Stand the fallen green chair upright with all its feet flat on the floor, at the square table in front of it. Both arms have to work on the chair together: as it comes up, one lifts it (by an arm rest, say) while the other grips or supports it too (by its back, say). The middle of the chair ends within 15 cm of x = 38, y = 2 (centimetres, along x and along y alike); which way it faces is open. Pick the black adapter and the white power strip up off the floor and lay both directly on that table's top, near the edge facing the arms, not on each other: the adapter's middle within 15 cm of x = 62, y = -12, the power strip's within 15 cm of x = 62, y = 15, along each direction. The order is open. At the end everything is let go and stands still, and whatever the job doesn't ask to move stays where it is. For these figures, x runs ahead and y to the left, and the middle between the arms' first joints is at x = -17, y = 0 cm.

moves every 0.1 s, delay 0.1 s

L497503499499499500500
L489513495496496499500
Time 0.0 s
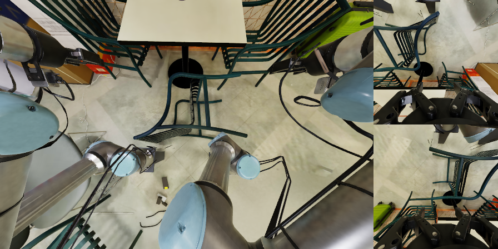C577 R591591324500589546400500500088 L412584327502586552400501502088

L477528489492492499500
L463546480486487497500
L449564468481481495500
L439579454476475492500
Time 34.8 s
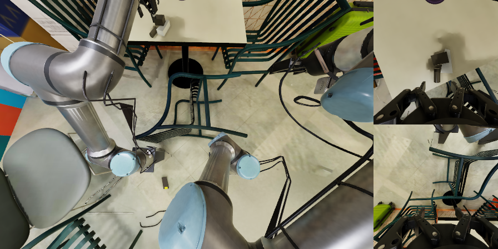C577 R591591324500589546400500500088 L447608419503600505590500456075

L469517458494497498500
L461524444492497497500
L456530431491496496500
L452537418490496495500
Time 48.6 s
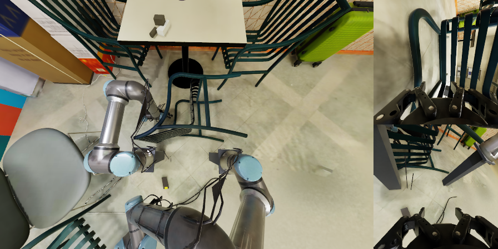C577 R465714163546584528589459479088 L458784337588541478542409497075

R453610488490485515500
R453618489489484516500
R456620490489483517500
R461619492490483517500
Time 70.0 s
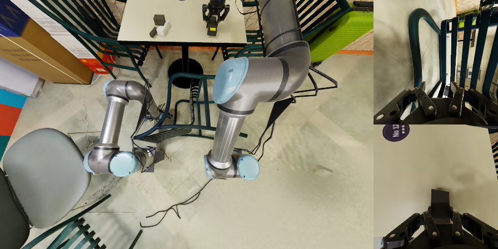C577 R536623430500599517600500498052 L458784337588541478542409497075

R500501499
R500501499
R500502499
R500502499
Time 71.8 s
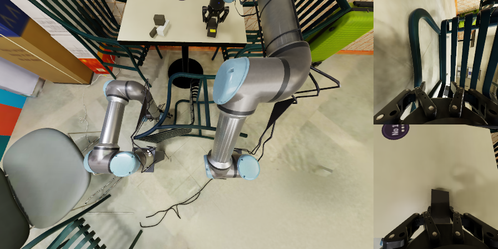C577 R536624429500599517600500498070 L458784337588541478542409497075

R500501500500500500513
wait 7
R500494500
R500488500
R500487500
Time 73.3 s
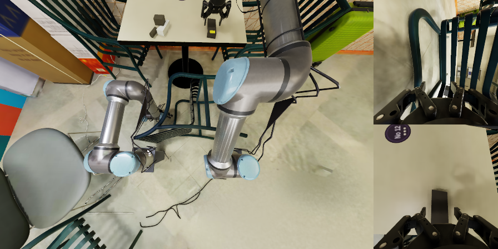C577 R536619429500598517600500498083 L458784337588541478542409497075

R500481499
R500481499
R500480499
R500482500
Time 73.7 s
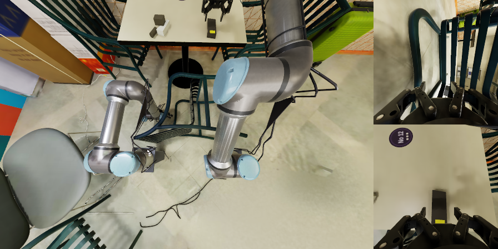C577 R536614429500598518600500498083 L458784337588541478542409497075

R500481500500500500493
R500481500500500500493
R500479500500500500493
R500482499
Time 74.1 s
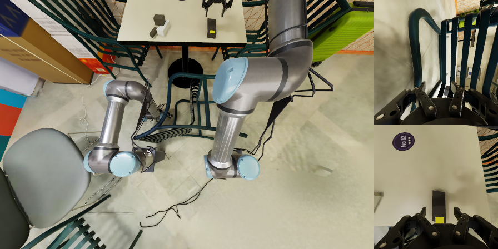C577 R536609429500598518600500498078 L458784337588541478542409497075

R500487500
R500493500
R500497500
hold
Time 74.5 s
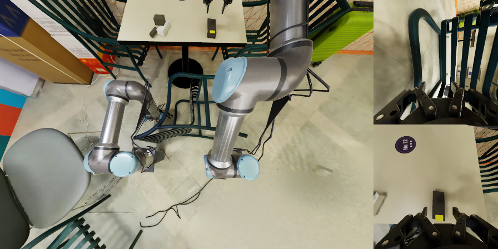C577 R536605429500598518600500498076 L458784337588541478542409497075

hold
hold
R500502500
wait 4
R499501500
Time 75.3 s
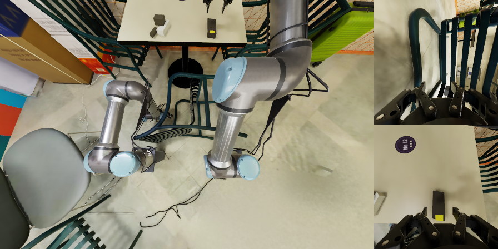C577 R536606429500598518600500498076 L458784337588541478542409497075

R496501498499503500500
R492502494499506501500
R487503490499511502500
R481503486499515503500
R476503481499519504500
R472503476498523505500
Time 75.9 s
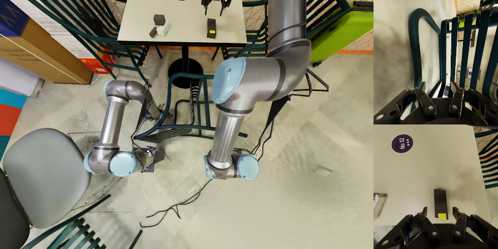C577 R532607426500599516599502488076 L458784337588541478542409497075

R468505472498527506500
R465506468497530507500
R462507464497533507500
R461508460497535507500
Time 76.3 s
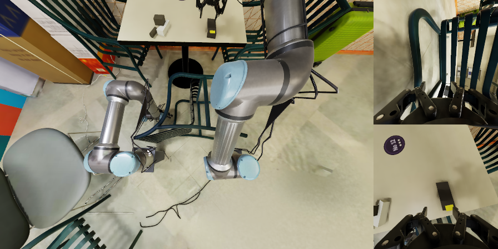C577 R525609419499599514594506466076 L458784337588541478542409497075

R460509457496536507500
R460510454496537507500
R460511452496537507500
R462512451496537506500
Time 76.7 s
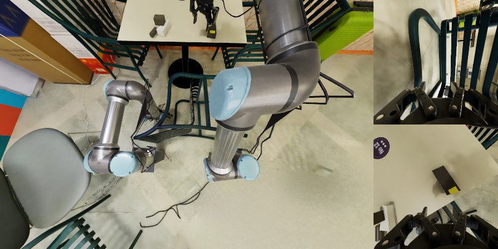C577 R515612409497599511579509439076 L458784337588541478542409497075

R464513451496537506500
R466513451495536505500
R469513452495534505500
R471512454496532504500
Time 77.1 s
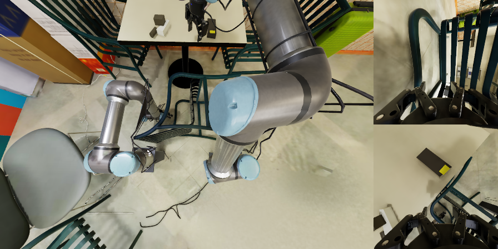C577 R507616397495600508556509418076 L458784337588541478542409497075

R475511458496529503500
R478509462497526503500
R482508467497522502500
R485506473498518502500
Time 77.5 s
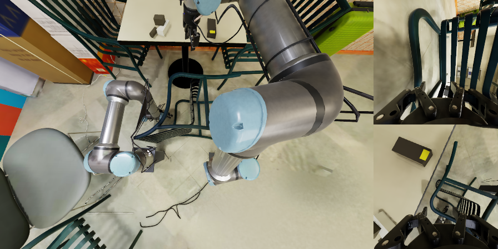C577 R501619388495600506535507406076 L458784337588541478542409497075

R489504480498513502500
R493501487499508501500
R496499493500504501500
R497498496
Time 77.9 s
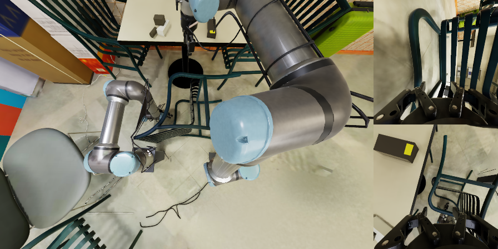C577 R499621383494600505525506403076 L458784337588541478542409497075

R498497498
R498497499
R499497499
R499498500
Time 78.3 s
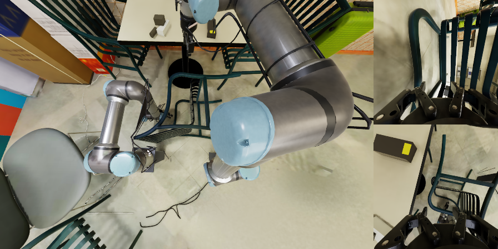C577 R499621383494600505524506403076 L458784337588541478542409497075

hold
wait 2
R500501500500501500500
R499503499499503500500
R496506498499505500500
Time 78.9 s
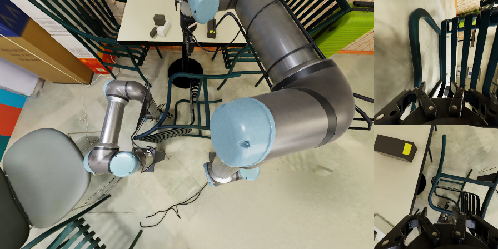C577 R498620383494600505524507403076 L458784337588541478542409497075

R494510496498508500500
R490515494498512500500
R487520492497515500500
R484524489497519500500
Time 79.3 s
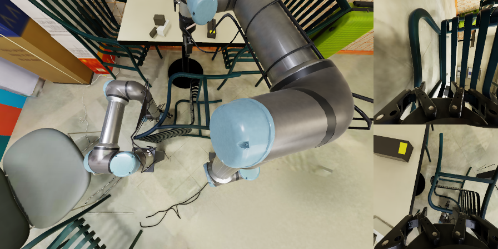C577 R496622382494600505516506402076 L458784337588541478542409497075

R482527487496522500500
R480531485496525500500
R478534483495528500500
R477536480495530500500
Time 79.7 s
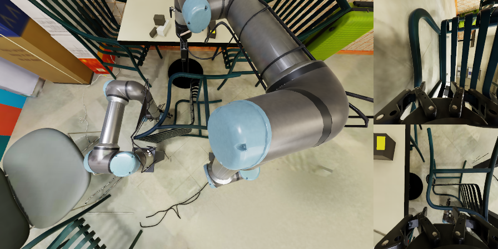C577 R492628378494600503498503400076 L458784337588541478542409497075

R476539478494532500500
R474541476494534500500
R473542474494536499500
R473543471494537499500
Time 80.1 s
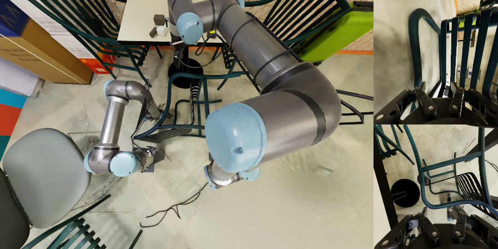C577 R486637373494600500471499404076 L458784337588541478542409497075

R473544469494539498500
R473545468494539498500
R474546466494540498500
R474546465494540497500
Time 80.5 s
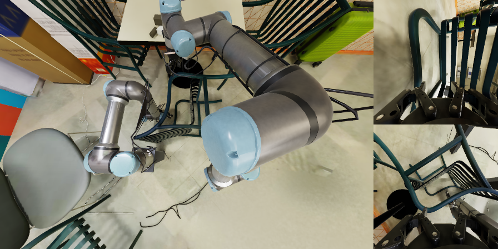C577 R479647366495600497442495419076 L458784337588541478542409497075

R475545464494540497500
R477544463495539496500
R478543462495539496500
R480542462495538496500
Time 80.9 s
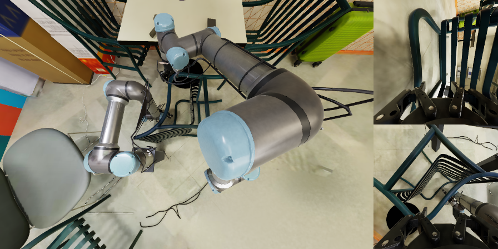C577 R473657357496600494418494443076 L458784337588541478542409497075

R481540463495537496500
R483539463496535495500
R484537464496534495500
R486534466496532495500
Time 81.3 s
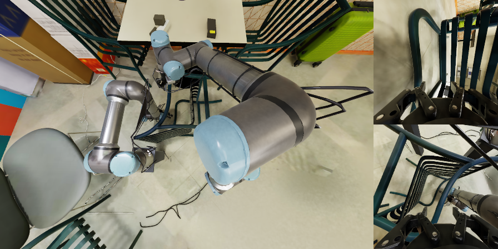C577 R468666348497600492405495470076 L458784337588541478542409497075

R488532468497529495500
R490529471497527496500
R492526473497524496500
R493523476498521497500
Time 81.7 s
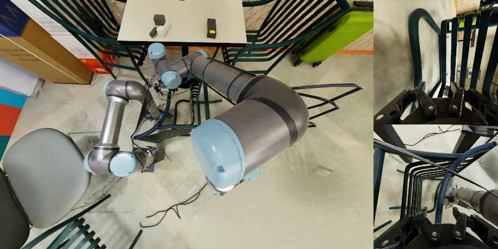C577 R466673341499599490400498494076 L458784337588541478542409497075

R495519480498517497500
R496516484498514497500
R497512488499510498500
R499509492499506499500
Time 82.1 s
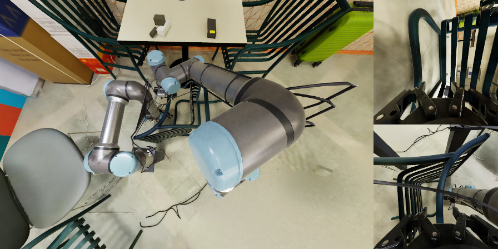C577 R464677337499599489400500508076 L458784337588541478542409497075

R499506495499503499500
R500504497
R500503498
R501503499
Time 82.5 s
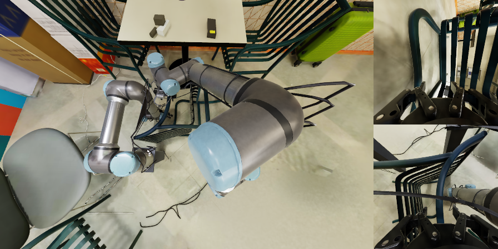C577 R464678335500599489401501511076 L458784337588541478542409497075

R501502499
hold
hold
hold
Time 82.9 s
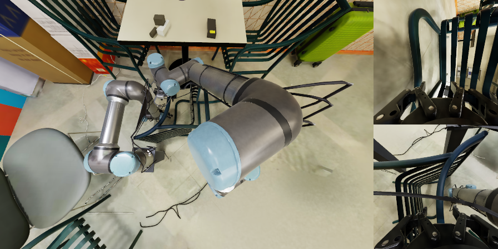C577 R464678335500599488401501511076 L458784337588541478542409497075

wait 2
R499505500501500500477
R499511500501500500477
R499512500501500500477
R500516498
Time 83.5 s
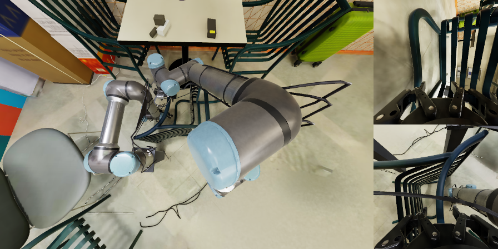C577 R464680335500599488401501511065 L458784337588541478542409497075

R500517498500500500488
R500518497
R500517497
R500517497
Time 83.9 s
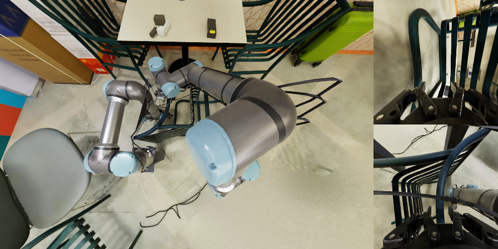C577 R464683335500599488401501511053 L458784337588541478542409497075

R499516497
R499515498
R499514498
R500512498
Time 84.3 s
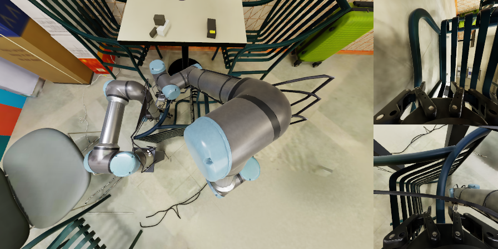C577 R464687335500599488401501511053 L458784337588541478542409497075

R500511498
R500509498
R500508498
R499508498
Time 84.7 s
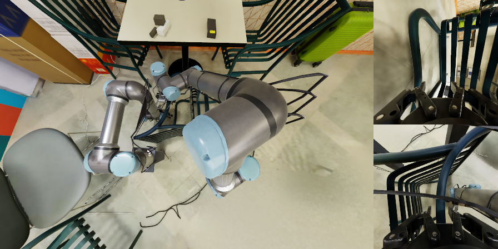C577 R464689334500599488401501511053 L458784337588541478542409497075

R499507498
R499507498
R500507498
R500506498
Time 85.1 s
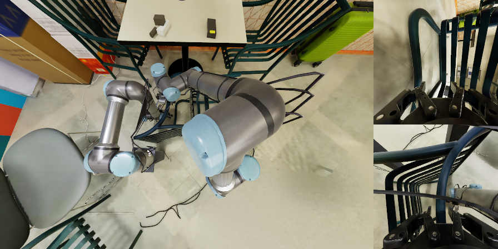C577 R464691334500599488401501511053 L458784337588541478542409497075

R500506498
R500505498
R499504499500501500491
R499503499500501500491
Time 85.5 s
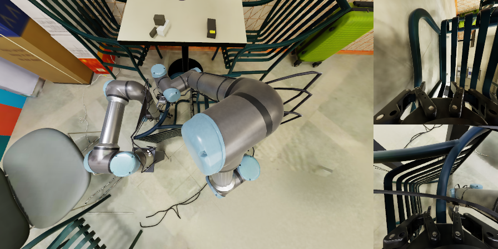C577 R464692334500599488401501511053 L458784337588541478542409497075

R499502499500500500488
hold
R500501499500500500491
R500501499500500500494
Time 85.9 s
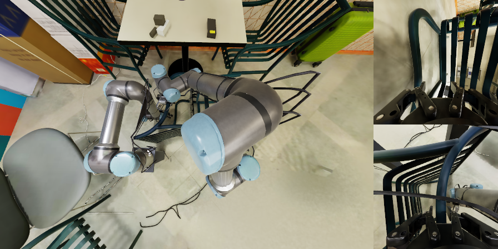C577 R464693334500599488401501511042 L458784337588541478542409497075

R500501499500500500493
R500501499500500500494
R500500500500500500493
R500500500500500500494
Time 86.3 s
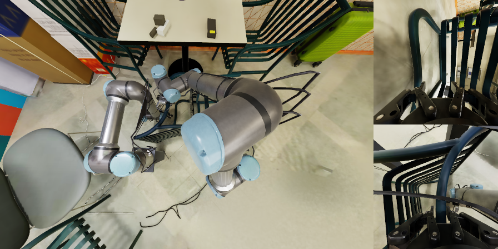C577 R464693334500599488401501511036 L458784337588541478542409497075

R500500500500500500493
R500500500500500500495
R501500500500500500493
R501500500500500500494
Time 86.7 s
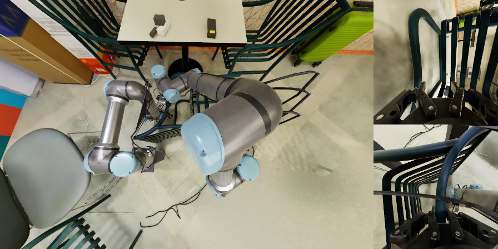C577 R463693334499599489401501511031 L458784337588541478542409497075

R502501500500500499470
R502501500500500499470
R502501500500500499470
R502501500
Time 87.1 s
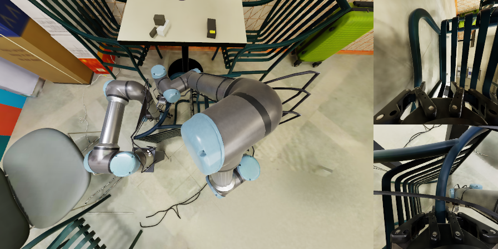C577 R463693333500599489401501511031 L458784337588541478542409497075

R503500500
R503499500
R504498500
R505498500
R505497500
R506496500
R505496500
R504496501
R503496502
R503496502
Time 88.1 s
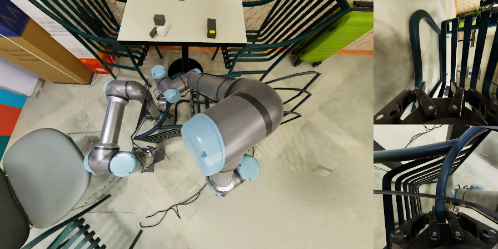C577 R464693333500599488401501511031 L458784337588541478542409497075

R502497502
R502497502
R502497502
R502497502
R502497503
R502497503
R502497503
R502497503
R502497503
R502496503
R502495503
R503494502
R504493502500500501490
R505492502
R506491503
R506490503
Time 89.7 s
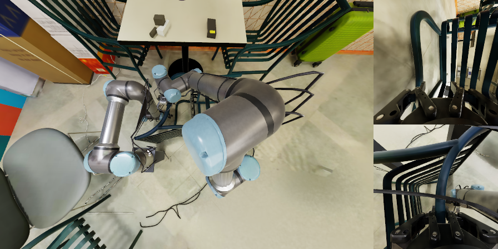C577 R465692333500599487401502511031 L458784337588541478542409497075

R507488503501501502490
R500500500500500500490
hold
R495504501
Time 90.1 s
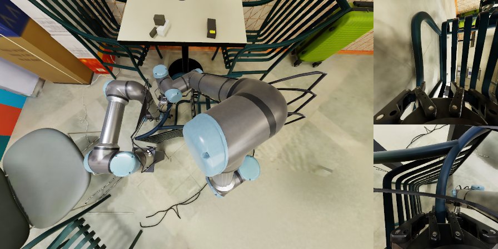C577 R466692332500599487401501511031 L458784337588541478542409497075

R491507501
R487510501
R489508501
R490508501
R486511501
R487510500
R488510500
R489509500
